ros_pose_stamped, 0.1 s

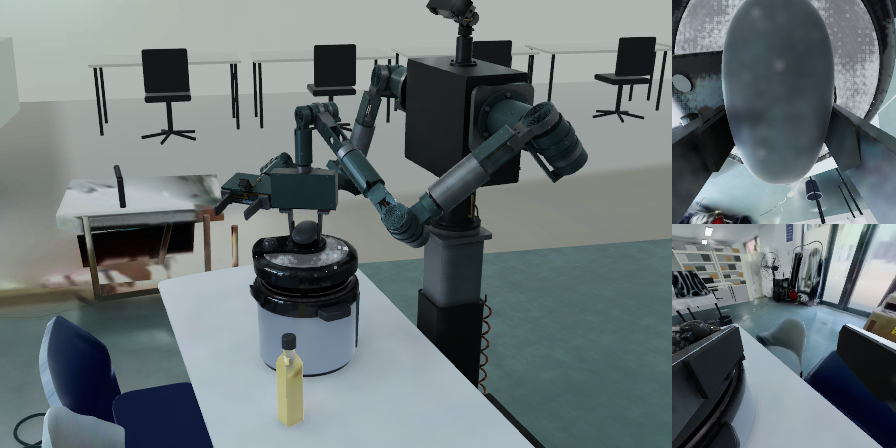R 567 -109 339, 68 70 -22, 71 -70 0, 78. L 431 62 322, -1 0 -100, -88 47 1, 57. Camera 939 1680 966, -32 -88 -34, -94 34 0
right_pose: {position: {x: 0.5668, y: -0.1092, z: 0.3390}, orientation: {x: -0.721, y: -0.300, z: -0.576, w: 0.243}}
right_gripper: {position: 0.0777}
left_pose: {position: {x: 0.4308, y: 0.0618, z: 0.3224}, orientation: {x: 0.515, y: -0.857, z: -0.003, w: 0.005}}
left_gripper: {position: 0.0570}

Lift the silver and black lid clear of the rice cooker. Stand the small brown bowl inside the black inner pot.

right_pose: {position: {x: 0.5668, y: -0.1092, z: 0.3390}, orientation: {x: -0.721, y: -0.300, z: -0.575, w: 0.243}}
right_gripper: {position: 0.0779}
left_pose: {position: {x: 0.4296, y: 0.0643, z: 0.3087}, orientation: {x: 0.515, y: -0.857, z: -0.002, w: 0.006}}
left_gripper: {position: 0.0160}
